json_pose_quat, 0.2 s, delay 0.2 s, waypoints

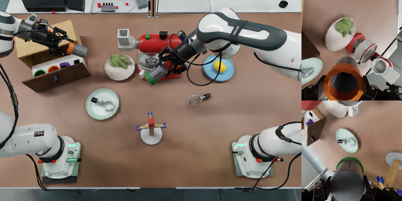R 320 -24 335, -27 70 -66, -42 -70 -58, 61. L 500 450 263, -8 -84 -53, 56 -48 68, 71. Camera -106 22 1058, 36 1 -93, 0 -100 -1
{"right": {"position": [0.320, -0.024, 0.335], "rotation": [0.357, -0.897, 0.152, 0.211], "gripper": 0.061}, "left": {"position": [0.500, 0.450, 0.263], "rotation": [0.452, 0.842, 0.236, -0.175], "gripper": 0.071}}

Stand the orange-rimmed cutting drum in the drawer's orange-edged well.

{"right": {"position": [0.330, -0.026, 0.385], "rotation": [0.559, -0.760, 0.223, 0.245], "gripper": 0.021}, "left": {"position": [0.490, 0.566, 0.258], "rotation": [0.237, 0.942, 0.227, -0.068], "gripper": 0.030}}
